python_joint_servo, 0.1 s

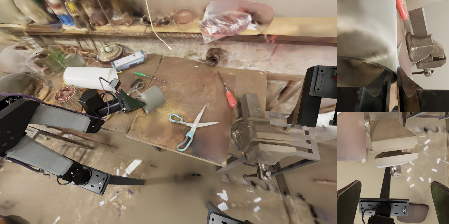R joints -11 85 109 -86 -6 -11, 277 -352 301, 48 2 -88, 2 -100 -1, 87. L joints -4 101 26 64 43 -59, 352 147 101, 67 -73 -14, -22 -37 90, 8. Camera 89 -127 590, 44 25 -86, 28 -95 -14
right.servo_j([-0.200, 1.487, 1.905, -1.503, -0.110, -0.186])
right.gripper.move(0.087)
left.servo_j([-0.071, 1.759, 0.451, 1.122, 0.747, -1.021])
left.gripper.move(0.008)

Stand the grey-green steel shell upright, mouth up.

left.servo_j([-0.051, 1.812, 0.616, 1.066, 0.748, -1.148])
left.gripper.move(0.000)
